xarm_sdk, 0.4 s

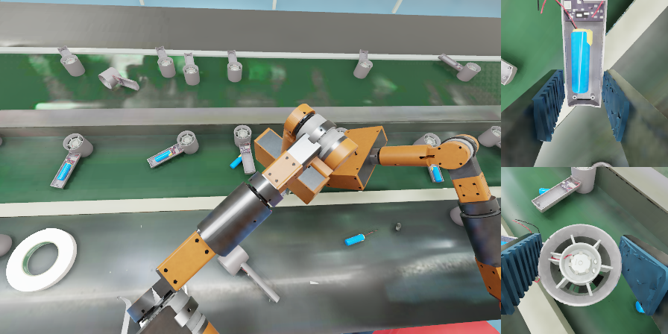R 607 -93 103, 43 55 -72, 79 -62 1, 54. L 536 -10 90, 11 -13 -99, -75 -66 0, 30. Camera 289 122 621, 49 -8 -87, -5 -100 6
right.set_servo_cartesian([606.9, -92.6, 102.7, 179.4, -44.2, 52.3])
right.set_gripper_position(524)
left.set_servo_cartesian([536.3, -9.6, 89.5, -179.8, -9.8, -48.8])
left.set_gripper_position(292)

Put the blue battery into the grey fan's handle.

right.set_servo_cartesian([634.0, -100.2, 99.4, 177.4, -44.3, 52.3])
right.set_gripper_position(423)
left.set_servo_cartesian([518.0, 13.3, 125.0, -179.5, -21.2, -48.9])
left.set_gripper_position(294)
